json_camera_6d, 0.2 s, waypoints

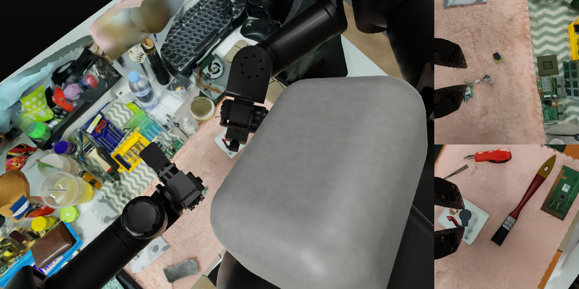R 55 -14 857, 0 22 98, -23 95 -22, 28. L -76 143 818, -1 22 98, 73 -66 15, 25. Camera 886, 0 -22 -97
{"right": {"position": [0.055, -0.014, 0.857], "rotation": [0.973, 0.223, -0.054, -0.229, 0.949, -0.215], "gripper": 0.028}, "left": {"position": [-0.076, 0.143, 0.818], "rotation": [-0.679, -0.717, 0.155, 0.734, -0.662, 0.154], "gripper": 0.025}}

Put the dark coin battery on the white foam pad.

{"right": {"position": [0.054, -0.008, 0.875], "rotation": [0.975, 0.218, -0.053, -0.224, 0.950, -0.219], "gripper": 0.000}, "left": {"position": [-0.076, 0.134, 0.825], "rotation": [-0.565, -0.805, 0.181, 0.825, -0.552, 0.124], "gripper": 0.025}}
